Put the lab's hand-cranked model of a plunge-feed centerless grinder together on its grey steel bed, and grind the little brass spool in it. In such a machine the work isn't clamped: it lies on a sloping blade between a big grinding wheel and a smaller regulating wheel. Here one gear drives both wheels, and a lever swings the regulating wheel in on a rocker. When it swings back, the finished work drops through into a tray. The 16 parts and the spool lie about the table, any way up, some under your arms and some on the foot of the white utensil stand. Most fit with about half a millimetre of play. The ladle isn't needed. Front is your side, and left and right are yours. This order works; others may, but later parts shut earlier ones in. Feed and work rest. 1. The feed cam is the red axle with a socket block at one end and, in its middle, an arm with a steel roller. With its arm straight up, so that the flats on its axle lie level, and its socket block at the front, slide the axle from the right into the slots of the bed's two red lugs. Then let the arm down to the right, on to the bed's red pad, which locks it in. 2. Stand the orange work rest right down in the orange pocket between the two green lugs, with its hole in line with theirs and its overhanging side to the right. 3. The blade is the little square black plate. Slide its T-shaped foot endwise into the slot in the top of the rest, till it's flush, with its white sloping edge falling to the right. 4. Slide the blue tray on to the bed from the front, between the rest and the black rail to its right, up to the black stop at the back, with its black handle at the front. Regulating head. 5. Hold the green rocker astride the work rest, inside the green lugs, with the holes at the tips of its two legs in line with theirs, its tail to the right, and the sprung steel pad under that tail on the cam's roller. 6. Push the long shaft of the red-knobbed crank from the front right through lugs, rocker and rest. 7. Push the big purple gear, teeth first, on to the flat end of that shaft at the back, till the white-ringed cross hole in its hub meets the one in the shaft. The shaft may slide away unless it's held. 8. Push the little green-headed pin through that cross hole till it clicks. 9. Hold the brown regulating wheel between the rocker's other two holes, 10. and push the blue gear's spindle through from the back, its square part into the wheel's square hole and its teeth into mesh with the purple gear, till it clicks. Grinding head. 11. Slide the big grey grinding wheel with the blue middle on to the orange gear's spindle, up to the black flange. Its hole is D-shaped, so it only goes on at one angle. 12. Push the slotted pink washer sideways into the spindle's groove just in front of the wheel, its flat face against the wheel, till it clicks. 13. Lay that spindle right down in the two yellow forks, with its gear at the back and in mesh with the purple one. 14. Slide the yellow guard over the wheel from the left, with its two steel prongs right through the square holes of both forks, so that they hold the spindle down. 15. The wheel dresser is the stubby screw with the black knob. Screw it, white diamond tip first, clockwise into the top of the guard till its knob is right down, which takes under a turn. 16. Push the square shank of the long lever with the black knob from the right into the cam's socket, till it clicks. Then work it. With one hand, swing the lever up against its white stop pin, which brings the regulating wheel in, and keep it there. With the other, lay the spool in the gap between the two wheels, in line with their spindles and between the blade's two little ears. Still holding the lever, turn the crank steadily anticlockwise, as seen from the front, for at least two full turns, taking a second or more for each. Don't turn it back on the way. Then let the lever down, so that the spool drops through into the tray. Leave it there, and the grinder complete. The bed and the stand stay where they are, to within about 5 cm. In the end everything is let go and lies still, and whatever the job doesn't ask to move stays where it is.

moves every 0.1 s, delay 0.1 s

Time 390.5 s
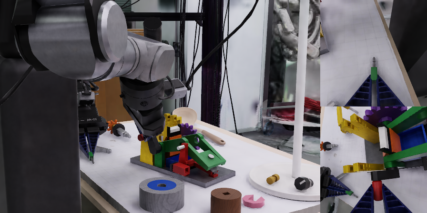C512 R492575514505570571554558439016e473508404 L456594536528553420406501467009e407507557

R500500500500500500512 L500485500501502498491
L500485500501502498491
L500487501
R499496496 L500490501502503497491
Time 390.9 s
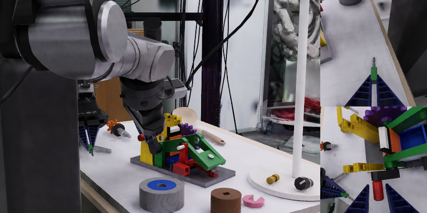C512 R492575514505570571554558439029e473508403 L456588536527553420405503469009e402506556

R499492491 L501493502503504494491
R500490488499499500500 L501494502503505494491
R500490488 L500494502503504495491
R500490489 L501494502503504494491
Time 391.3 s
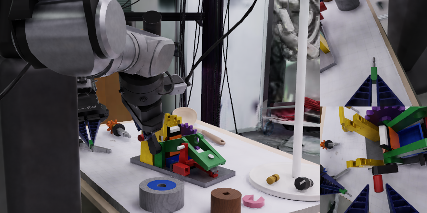C512 R492571511504571571554558439029e473507400 L457585536527554420404511475009e400505556

R500494492499499500500 L499497502502503496491
R504493496498497501500 L501497502501502497491
R509491499498496501500 L502496502502503496491
R513489500498496500500 L502495502502504495491
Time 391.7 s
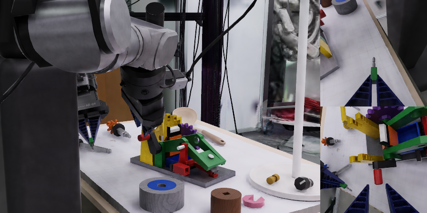C512 R492568508501572569555558439029e476506398 L457584536527555421404517480009e398504556

R512489499497496501500 L502496503503504495491
R512488499498495501500 L502496503503504496491
R513488499498495500500 L502496502502504496491
R509493499498497499500 L501497502501502497491
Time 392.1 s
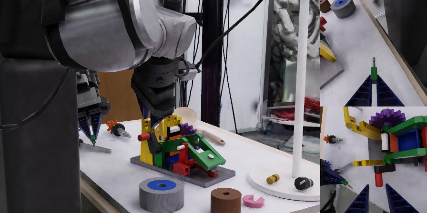C512 R496563508494575566558557441029e486506400 L458582536526556421404525487009e398504557

R511496501499498500500 L501497502501502497491
R513499501498497501500 L502496502502503496491
R519500501498496500500 L502496502502503496491
R517499502498495500500 L502496502502503496491
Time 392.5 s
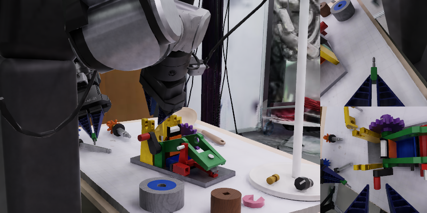C512 R500562509490575565559557443029e493506402 L459581536525556421405530491009e398504557

R518499501497496500500 L502496503502504496491
R518499501498496500500 L502496503503504496491
R516499501498496500500 L503497502502503496491
R516501500498496500500 L502497502502503496491
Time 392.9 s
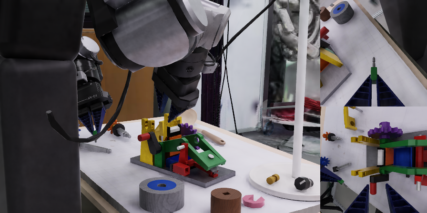C512 R505561510486577562562556445029e500505405 L460580537525557422406535496009e397503557

R517501501498496500500 L502497502502503496491
R519502500497497501500 L503496502502504496491
R518501501498496501500 L502497503502503496491
R518502500498496500500 L503496503502504496491
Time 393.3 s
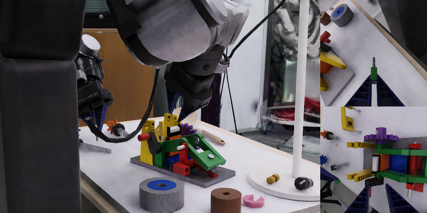C512 R511561511480578559564556448029e508503410 L461578537524558422409541502009e397503558

R518502500498496500500 L503496502502504496491
R517501500498497501500 L503496502502503496491
R517503500498497501500 L503496502503504495491
R516504501498496501500 L503496503503505494491
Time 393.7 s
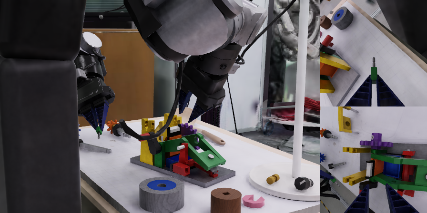C512 R516562511476579556566556450029e513502414 L462577537524558422412546508009e397503558

R516505502498496501500 L504495503503506494491
R516504502498496501500 L504494503503506494491
R513503501498497501500 L504495503503504495491
R508501501 L505494503504507492491
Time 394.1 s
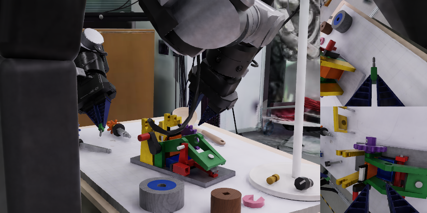C512 R522564511471580552568556453029e517500419 L464575538523560423417553517009e397502559

R503501500 L508491504505511488491
L506493504504507492491
L506493503504507492491
L507491504505511488491
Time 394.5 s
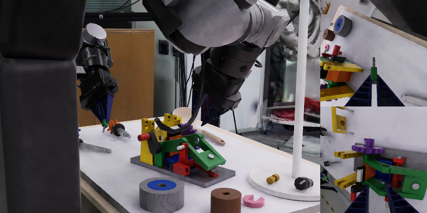C512 R523564512470580552568556453029e518499420 L466572539522561424427562529009e398502560

L506493504504508492491
L507493503504507492491
L508491504505511489491
L506493503503508493491
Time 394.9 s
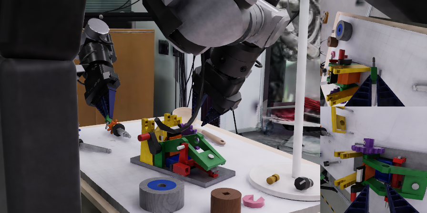C512 R523564511470580552568556453029e518499420 L469569540521564426443570544009e398501562

L506493503503508492491
L507491503505511489491
L506493503503507493491
L507493503503508492491
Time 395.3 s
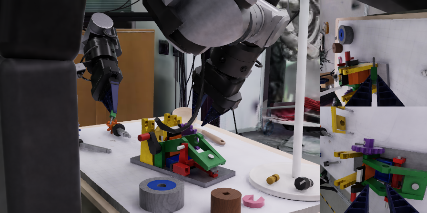C512 R523564512471580552568556453029e518499420 L472566541520565427457573553009e400501564

L508492503505512489491
L511490503506514487491
L510490503505513487491
L506494503503508493491
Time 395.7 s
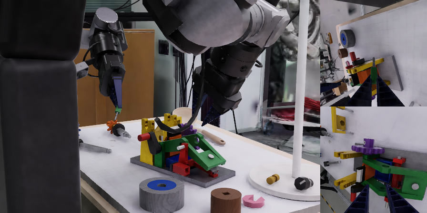C512 R523564512471580552568556453029e518499420 L475563542518567428481574564009e402500566

L506495502503507494491e505495510
L507494502503510491491e506494511
L507494502503509492491
L507495503503508493491
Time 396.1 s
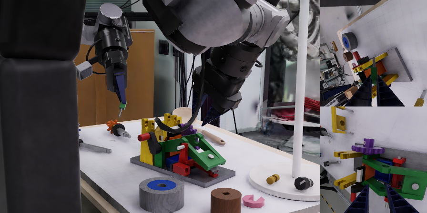C512 R523564512471580552568556453029e518499420 L478561543517568429496573569009e404499569

L506495502503508493491
L506496503503508494491
L505497502502507495491
L505497502502506495491
